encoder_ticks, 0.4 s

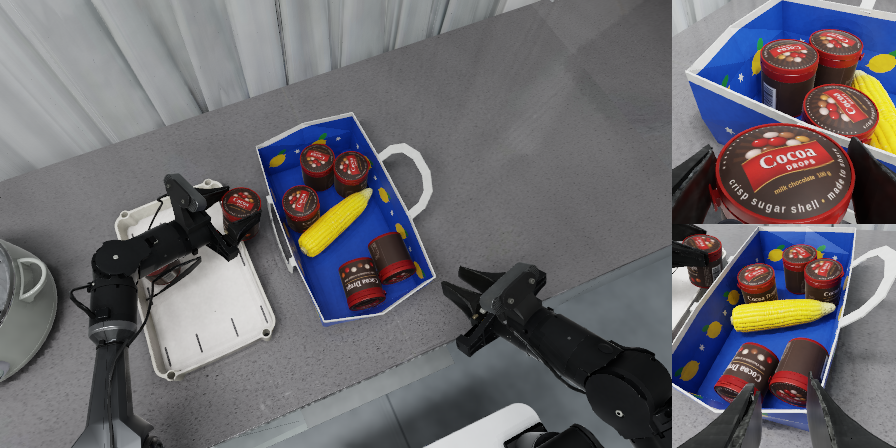R joints 1 47 -48 22 37 -16, 268 -222 204, 82 28 -50, 29 -96 -7, 22. L joints -12 134 -125 -68 58 79, 543 15 114, 35 -85 -40, -92 -38 -1, 65. Camera 162 -7 793, 39 -15 -91, -39 -92 -1
2059,2583,1506,2299,2465,1864,22,1907,3578,625,1276,2708,2947,65

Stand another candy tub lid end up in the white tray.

2059,2583,1506,2299,2465,1864,23,1893,3278,988,1556,2384,2540,54
